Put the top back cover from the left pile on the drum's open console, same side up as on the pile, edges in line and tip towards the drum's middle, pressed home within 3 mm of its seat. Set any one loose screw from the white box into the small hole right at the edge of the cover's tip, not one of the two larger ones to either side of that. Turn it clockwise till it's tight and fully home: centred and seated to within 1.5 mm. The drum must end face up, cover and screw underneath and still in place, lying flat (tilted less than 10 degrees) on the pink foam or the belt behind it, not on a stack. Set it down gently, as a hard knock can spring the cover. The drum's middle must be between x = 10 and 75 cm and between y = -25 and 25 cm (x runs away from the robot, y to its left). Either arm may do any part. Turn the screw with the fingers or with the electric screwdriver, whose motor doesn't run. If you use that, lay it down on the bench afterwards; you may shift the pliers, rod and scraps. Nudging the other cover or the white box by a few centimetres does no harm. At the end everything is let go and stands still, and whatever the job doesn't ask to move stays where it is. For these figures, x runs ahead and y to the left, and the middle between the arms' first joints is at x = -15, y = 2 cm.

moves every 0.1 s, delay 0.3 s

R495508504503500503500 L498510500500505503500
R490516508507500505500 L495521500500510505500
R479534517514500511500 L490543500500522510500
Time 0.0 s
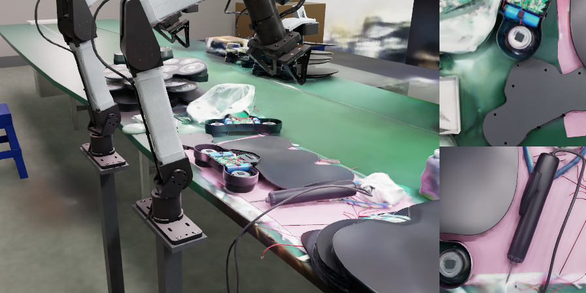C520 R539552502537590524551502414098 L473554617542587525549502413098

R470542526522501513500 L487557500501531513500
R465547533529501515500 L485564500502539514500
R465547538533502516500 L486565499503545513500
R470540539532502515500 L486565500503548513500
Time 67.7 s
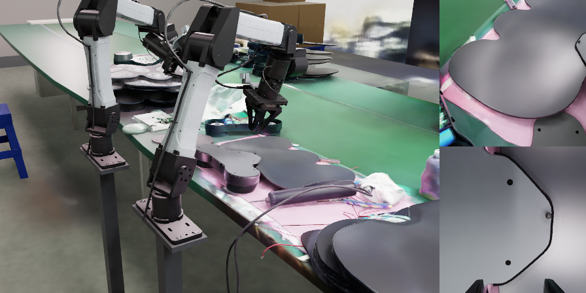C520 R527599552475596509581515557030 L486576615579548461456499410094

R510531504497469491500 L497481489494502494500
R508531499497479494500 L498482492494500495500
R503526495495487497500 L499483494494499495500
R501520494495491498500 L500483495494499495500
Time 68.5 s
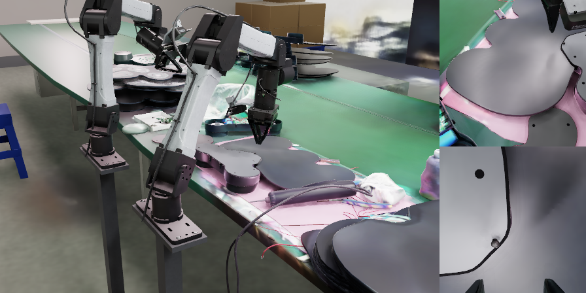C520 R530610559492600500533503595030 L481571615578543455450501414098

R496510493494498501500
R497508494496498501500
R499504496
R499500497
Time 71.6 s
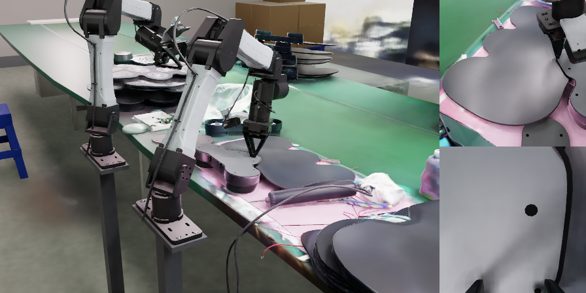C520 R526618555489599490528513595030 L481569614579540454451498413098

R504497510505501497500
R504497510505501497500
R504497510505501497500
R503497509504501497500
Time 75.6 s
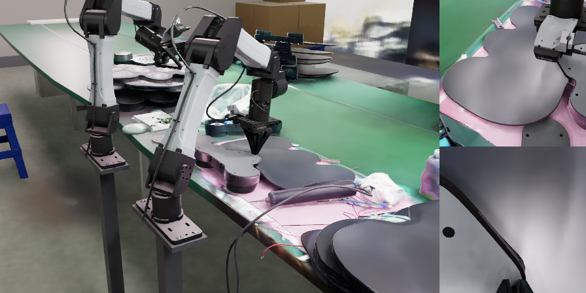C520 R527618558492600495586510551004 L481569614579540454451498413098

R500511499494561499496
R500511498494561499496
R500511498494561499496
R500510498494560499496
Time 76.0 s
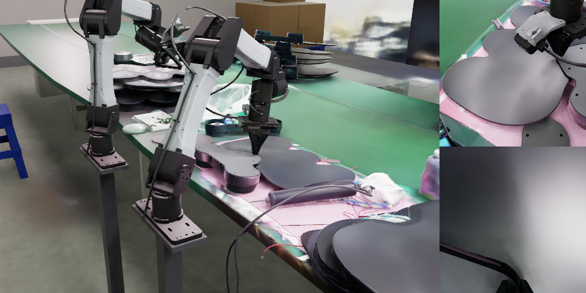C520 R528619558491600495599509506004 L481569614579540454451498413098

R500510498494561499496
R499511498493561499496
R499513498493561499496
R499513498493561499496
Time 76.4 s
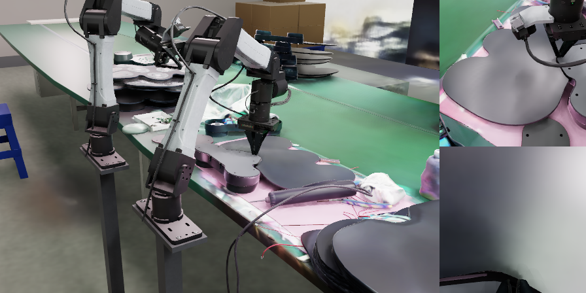C520 R528619557491600496588506452004 L481569614579540454451498413098

R499512498494562499496
R500500500500500500496
R500500500500500500496
R500500500500495500496
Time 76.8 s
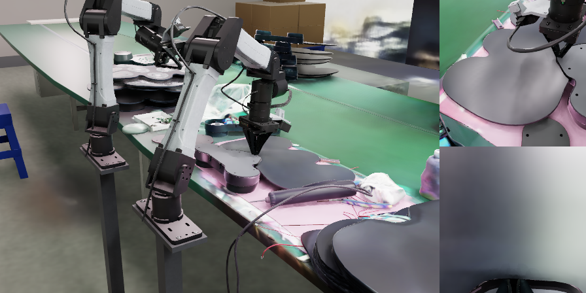C520 R529619557491600497550502414004 L481569614579540454451498413098

hold
hold
R500500500500500500514
R500500500500500500512
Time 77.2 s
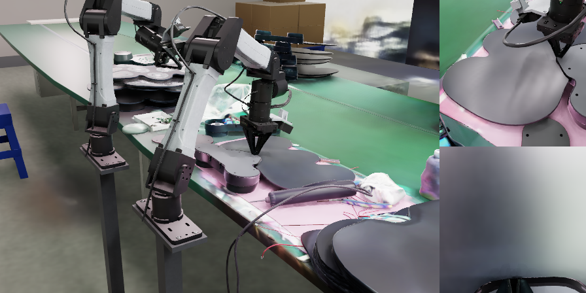C520 R529619557491600497544501410004 L481569614579540454451498413098

R501500500501488500509
R501500501502476500500
R501500501503466500500
R501500501503460500500
R502500501503469500500
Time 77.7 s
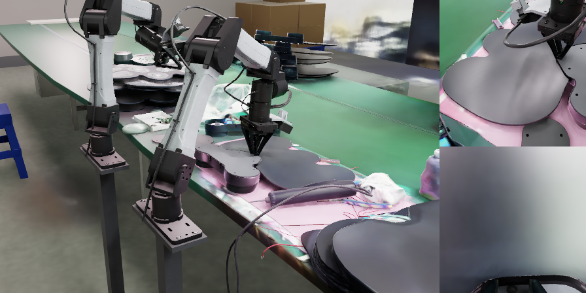C520 R528619556490599496550502413015 L481569614579540454451498413098

R502501502502479500500
R503501502502488499500
R502501503502493499500
R503501503502495499484
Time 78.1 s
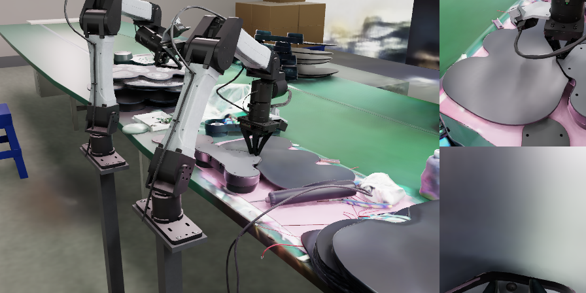C520 R528619556490599495571504429015 L481569614579540454451498413098

R502501503501496499484
R502501503501497499495
R502501503
R503501502
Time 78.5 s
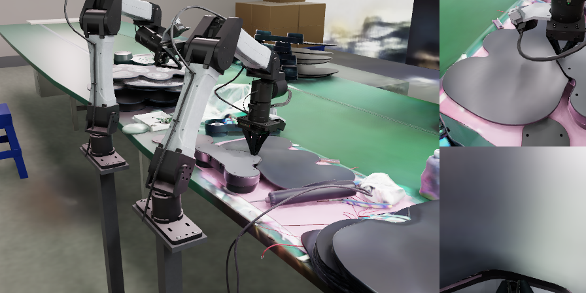C520 R528619556490599495575504434004 L481569614579540454451498413098

R503501502
R503501502
R503501502
R503501502
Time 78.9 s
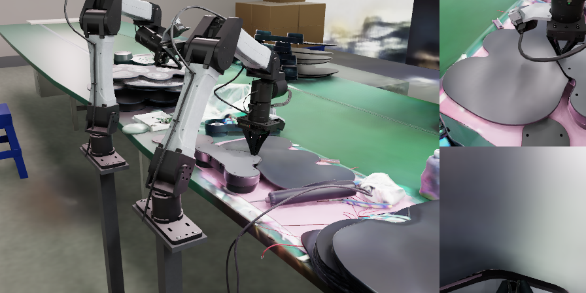C520 R528619556490599495577505436004 L481569614579540454451498413098

R502501502
R502501502
R502501502
R502501502
R502501502
R501501501
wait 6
R501501501499517499496
R501502501498533499496
R501502501497546499496
R501501501497554499496
R500500500500500500496
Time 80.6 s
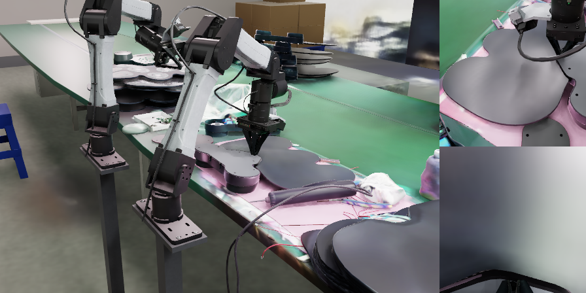C520 R528619556490599495573504432004 L481569614579540454451498413098

R500500500500500500496
R500500500500495500496
hold
hold
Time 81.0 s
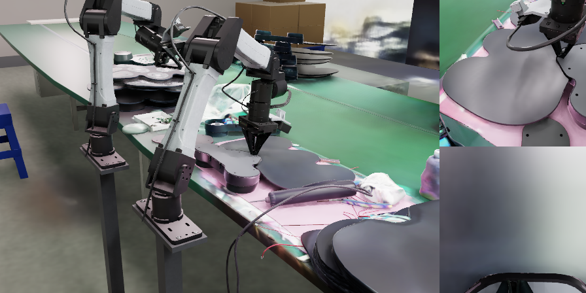C520 R528619556490599496553502415004 L481569614579540454451498413098

R500500500500500500525
R500500500500500500525
R500497499500500500529
R498494496498500501511
R497485490498494500527
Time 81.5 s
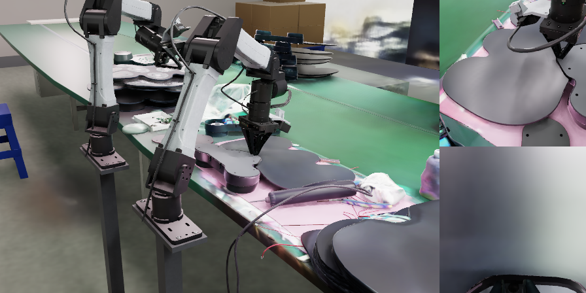C520 R528619557491600497555503416018 L481569614579540454451498413098

R496476484499489499522
R491470464508475493537
R486465443516463488526
R484472428527455483522
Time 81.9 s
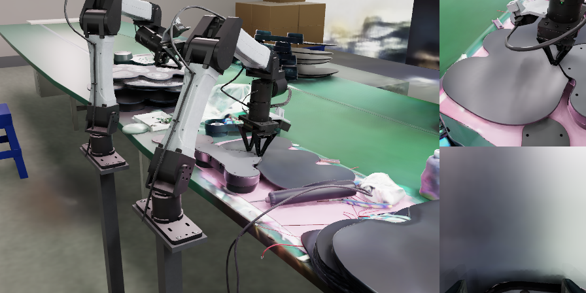C520 R528618559491600500556505418053 L481569614579540454451498413098

R491480436538451479509
R492493450540453481509
R492499464539455483505
R491502476536461486500
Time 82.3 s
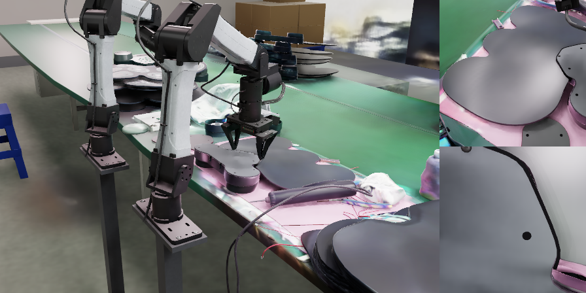C520 R521611533500599517581510443092 L481569614579540454451498413098

R488505478535466488500
R486502486530472491500
R487499493526476492500
R489493504520481493500
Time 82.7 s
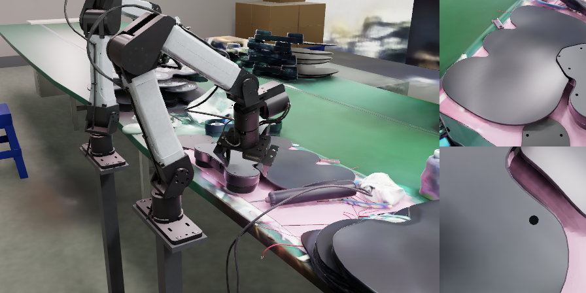C520 R519614517503590543594513468096 L481569614579540454451498413098

R489493508514486497500
R489493509510491500500
R491494508508495502500
R492495507507497503500
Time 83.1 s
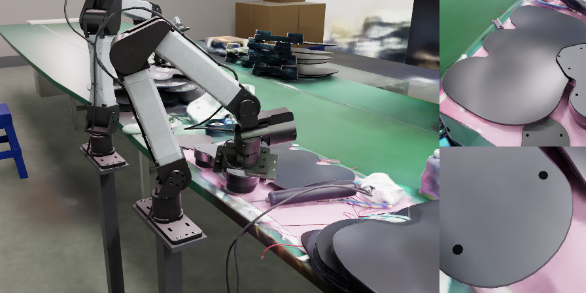C520 R518616511501581559599509487096 L481569614579540454451498413098

R492496506507498504500
R493497505505499504500
R493498503504499504500
R494499502502500503500
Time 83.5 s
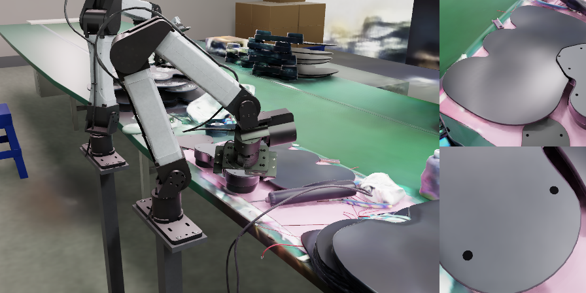C520 R517615513500578563600506493096 L481569614579540454451498413098

R495500500
R496501499
R497501499
hold
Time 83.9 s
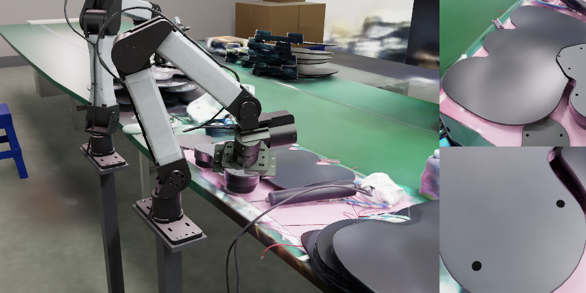C520 R517614514498575566600508494096 L481569614579540454451498413098

hold
hold
hold
R502501502
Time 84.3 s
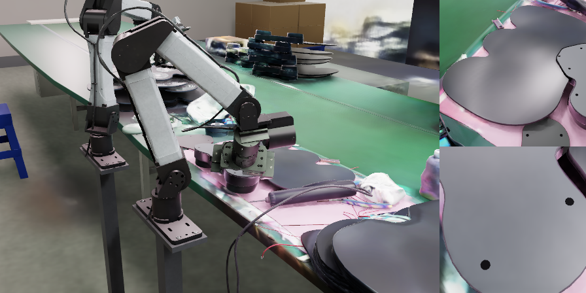C520 R516615514496575566599510494096 L481569614579540454451498413098

R502502505
R503503508
R505502507
R507502509
R508503510499500497500
R507503511499500497500
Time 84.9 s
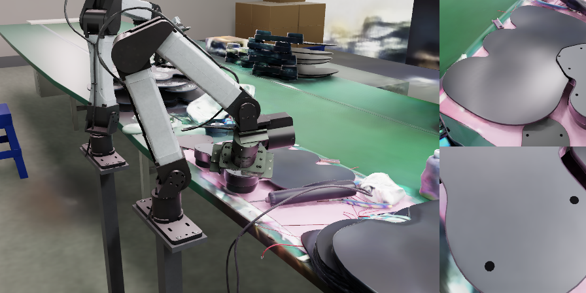C520 R515615514496575566599512493096 L481569614579540454451498413098

R507505511499500497500
R508506510499501497500
R509506509499501497500
R508507509499500497500
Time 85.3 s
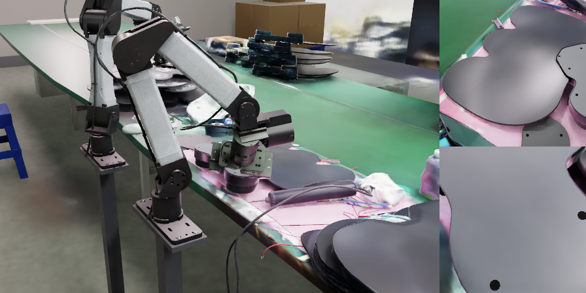C520 R514615517494575566599513494096 L481569614579540454451498413098

R507508510499500497500
R505507509499500497500
R505508509499500497500
R505508509499499497500
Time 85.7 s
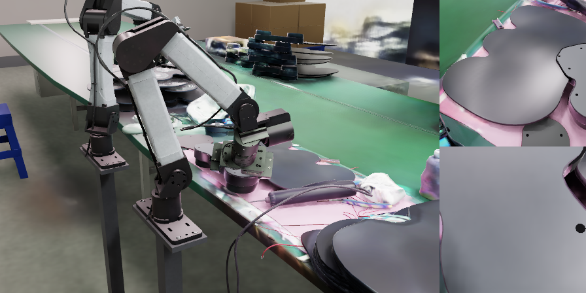C520 R515616519495575566599513493096 L481569614579540454451498413098

R504508509499499497500
R504509509499499497500
R503509509
R503509509
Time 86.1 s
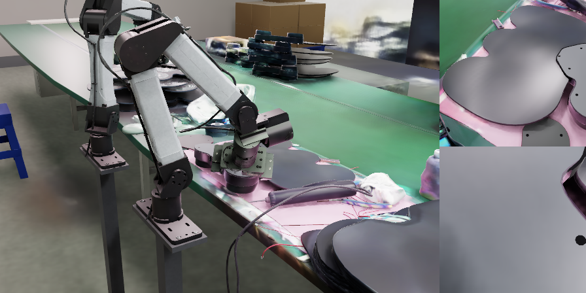C520 R516618521496575566599512493096 L481569614579540454451498413098

R503507507
R503505505
R503504503
R502504503
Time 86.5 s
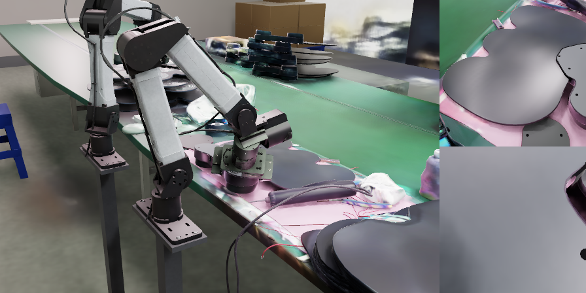C520 R516620522497575567599511493096 L481569614579540454451498413098

R502503502
R502502501
R502501500
R502501499
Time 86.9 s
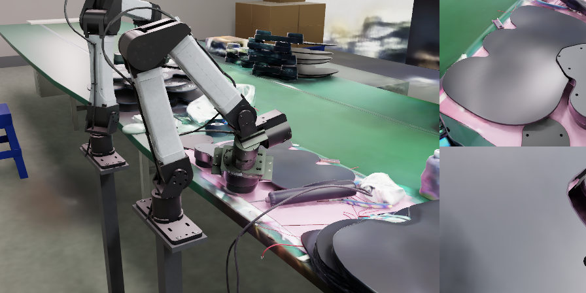C520 R516620523496575566599511493096 L481569614579540454451498413098

hold
hold
hold
hold
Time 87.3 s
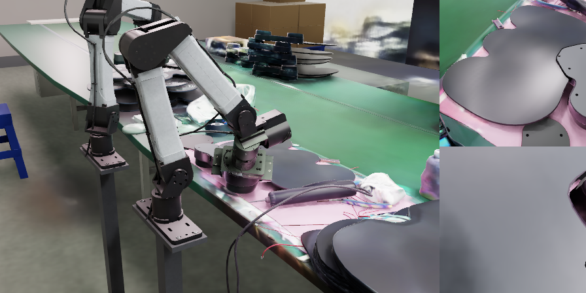C520 R516621523496575566599511493096 L481569614579540454451498413098

R501500500500500499487
R501499500500500499487
R500499500500500500492
R498499500500500501495
R498499500500500501495
R498499500500500501495
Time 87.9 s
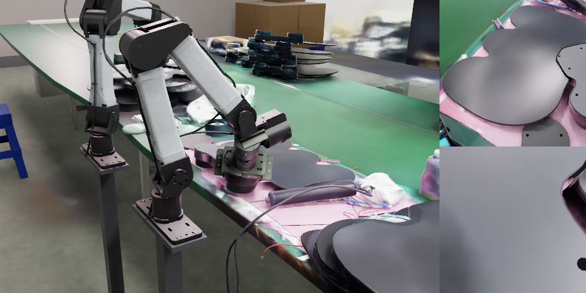C520 R517621523498576565599509493089 L481569614579540454451498413098

R498494501502500499505
R499489501503500497500
R498477503506499494500
R498465506509499491500
R498448513513497488500
R498435520516496485500
R496425528519493484500
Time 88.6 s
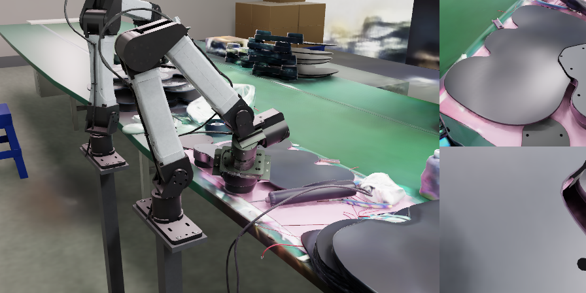C520 R515620522500577564599508492089 L481569614579540454451498413098

R496418534521492483500
R500430531519492486500
R499426536521490485500
R497420541523488484500
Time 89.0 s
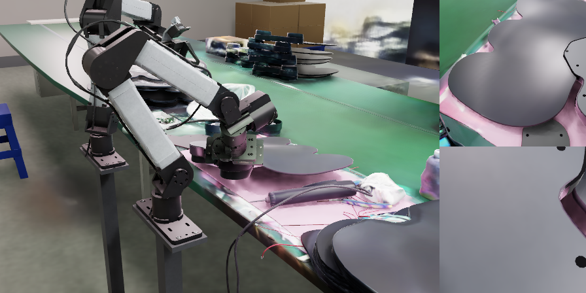C520 R512608523507573568600499492088 L481569614579540454451498413098

R499424539523488483500
R501431533522489484500
R499429536514490484500
R501434534513491485500
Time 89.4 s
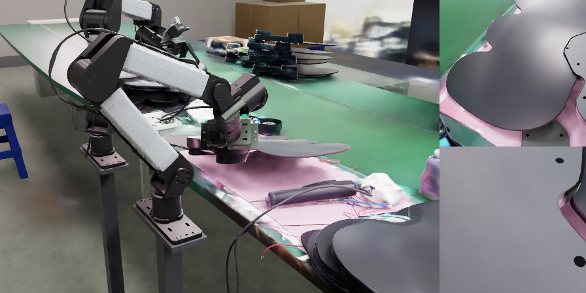C520 R510602527508571570600496494088 L481569614579540454451498413098

R496423541507491482500
R499437533509493485500
R497436537504494485500
R494438539502495485500
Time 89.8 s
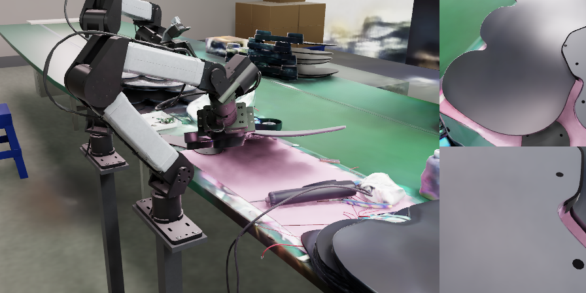C520 R508594532509571570599490498088 L481569614579540454451498413098

R490433544498495483490
R485433546498495482490
R479436535501497480490
R472439526505498478490
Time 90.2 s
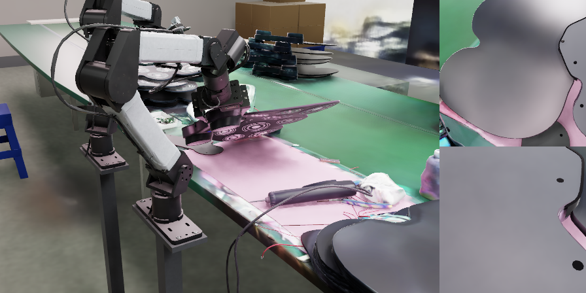C520 R504582541513578561598479506088 L481569614579540454451498413098

R471442516510498479490
R476440510513500481490
R491444510516503486490
R502447511518505490490
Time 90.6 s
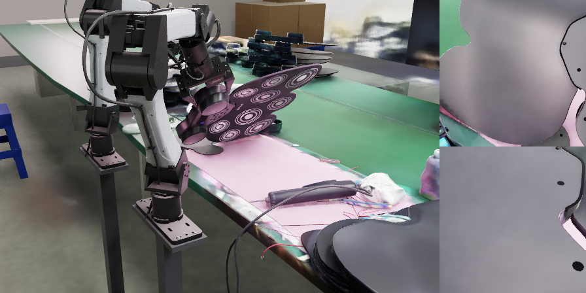C520 R495575546523582552592465515088 L481569614579540454451498413098

R509450513519505493490
R511450514520505494490
R512450514520504493490
R511450515520504493490
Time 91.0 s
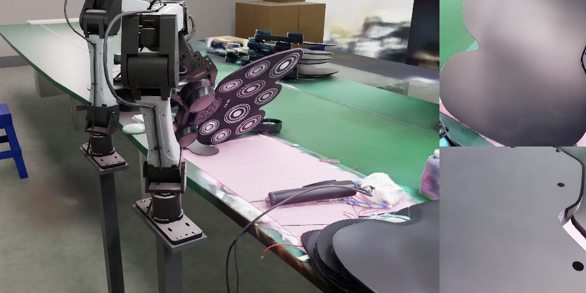C520 R488573546527582550588458521088 L481569614579540454451498413098

R511451515520504493490
R511454516520504493490
R511457520520504494490
R511462523519504494490
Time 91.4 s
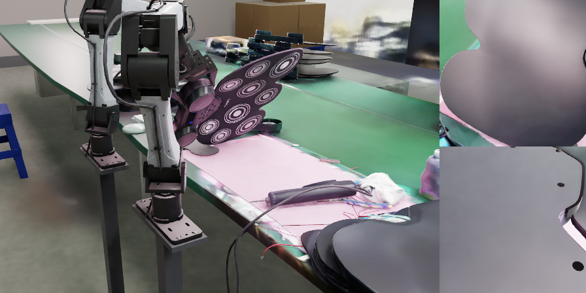C520 R488572545527583549588458521088 L481569614579540454451498413098

R508470523517503496490
R506479522514502497490
R503484521512501499490
R501486520511500500490
